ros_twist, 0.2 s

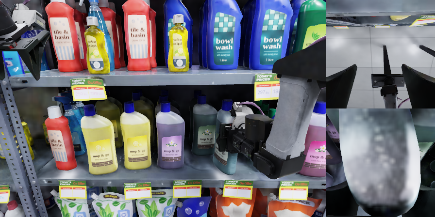R 443 -199 -257, 98 17 -12, 17 -99 -1, 58. L 270 378 25, 48 2 -88, 0 -100 -2, 87. Camera -143 5 76, 94 5 -33, 4 -100 -2

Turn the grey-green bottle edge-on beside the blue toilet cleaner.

right_twist: {linear: {x: 0.003, y: -0.072, z: 0.000}, angular: {x: 0.02, y: 0.00, z: -0.61}}
right_gripper: {position: 0.017}
left_twist: {linear: {x: 0.000, y: 0.000, z: 0.000}, angular: {x: 0.00, y: 0.00, z: 0.00}}
left_gripper: {position: 0.087}
